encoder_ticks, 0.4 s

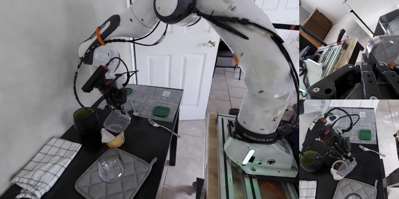R joints -25 51 14 -83 24 67 75, 464 39 164, -71 66 -25, 60 37 -70, 3. Camera 184 503 559, 28 -79 -54, -95 -31 -4
1768,2632,2209,1101,2325,2815,2903,3

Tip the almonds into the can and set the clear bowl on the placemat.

1754,2806,2221,1308,2385,2658,2962,0
